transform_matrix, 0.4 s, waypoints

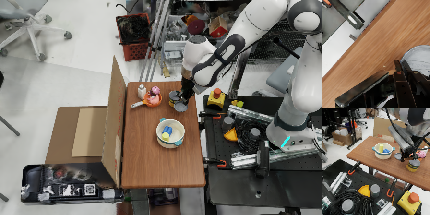R 444 -104 82, 7 8 -99, 64 76 11, 6. Camera 492 858 1188, 4 -64 -77, -100 -7 0
matrix: -0.761 0.645 0.073 0.444 0.649 0.756 0.084 -0.104 -0.001 0.111 -0.994 0.082; gripper: 0.006

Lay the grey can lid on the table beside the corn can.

matrix: -0.761 0.645 0.066 0.449 0.648 0.756 0.090 -0.106 0.008 0.111 -0.994 0.075; gripper: 0.000
